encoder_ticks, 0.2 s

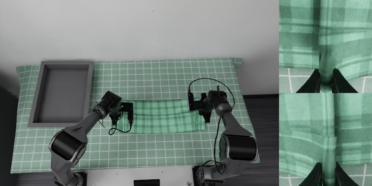R joints -5 98 -56 1 50 -95, 297 -324 61, 3 0 -100, 100 -2 3, 12. L joints -33 109 -73 1 57 59, 306 107 62, 4 3 -100, -100 2 -4, 11. Camera 13 3 1046, 38 -2 -93, -5 -100 0
1994,3165,1410,2055,2615,964,12,1678,3286,1220,2057,2698,2717,11

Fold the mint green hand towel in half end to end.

2004,3200,1413,2055,2578,974,0,1684,3319,1213,2045,2666,2730,0
